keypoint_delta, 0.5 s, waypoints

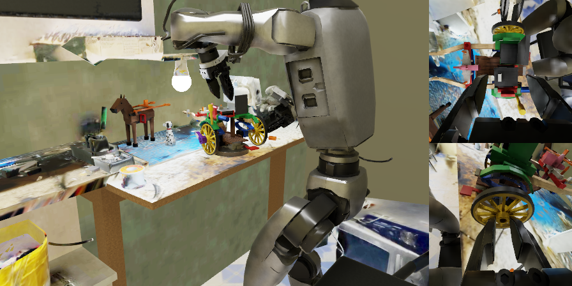R 137 253 983, -83 41 -38, -50 -27 82, 18. L 25 147 927, 34 92 17, 53 -4 -85, 56. Camera 302, 0 29 96, 100 0 0

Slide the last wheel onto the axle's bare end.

R488501496491493512510503482 L501500500501501496497501504
